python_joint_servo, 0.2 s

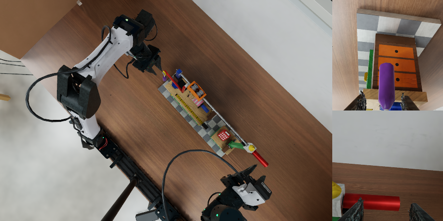R joints 19 54 48 -9 25 -2, 340 -208 323, 96 -12 -25, -8 -98 16, 35. L joints 15 114 94 -75 33 -80, 375 261 138, 8 -53 -84, 99 14 1, 27. Camera 236 56 911, 7 8 -99, 72 -69 -1
right.servo_j([0.324, 0.945, 0.829, -0.161, 0.444, -0.043])
right.gripper.move(0.035)
left.servo_j([0.262, 1.983, 1.648, -1.302, 0.570, -1.398])
left.gripper.move(0.027)

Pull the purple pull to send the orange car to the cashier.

right.servo_j([0.066, 0.812, 0.768, -0.385, 0.208, -0.018])
right.gripper.move(0.034)
left.servo_j([0.246, 1.995, 1.661, -1.301, 0.601, -1.434])
